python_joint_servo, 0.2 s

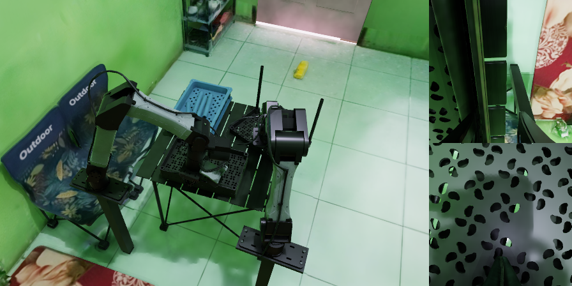R joints 20 109 59 -9 0 0, 406 -163 23, 48 17 -86, 34 -94 0, 0. L joints -70 111 80 -67 -1 17, 113 10 60, -4 14 -99, -100 -5 3, 30. Camera -497 -318 1034, 61 25 -75, 37 -93 0
right.servo_j([0.345, 1.910, 1.032, -0.165, 0.001, -0.002])
right.gripper.move(0.000)
left.servo_j([-1.220, 1.945, 1.391, -1.163, -0.018, 0.298])
left.gripper.move(0.030)

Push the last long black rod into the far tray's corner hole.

right.servo_j([0.342, 1.914, 1.026, -0.187, -0.005, -0.001])
left.servo_j([-1.219, 1.957, 1.398, -1.160, -0.044, 0.295])
left.gripper.move(0.039)
